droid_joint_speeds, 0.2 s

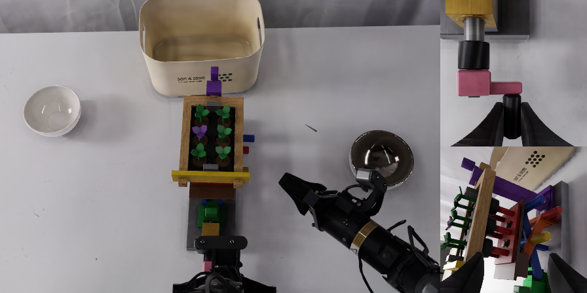R joints -1 85 -23 -48 -49 92, 325 -139 167, 72 64 -27, 8 -47 -88, 53. L joints -72 106 -63 27 44 -84, 193 -19 51, 34 -3 -94, -6 -100 1, 13. Camera -3 -4 968, 45 -1 -89, -3 -100 0

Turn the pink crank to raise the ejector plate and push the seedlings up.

[0.00, 0.00, 0.00, 0.00, 0.00, 0.00, 0.46, 0.02, 0.03, 0.10, 0.07, -0.12, -0.07, 1.00]
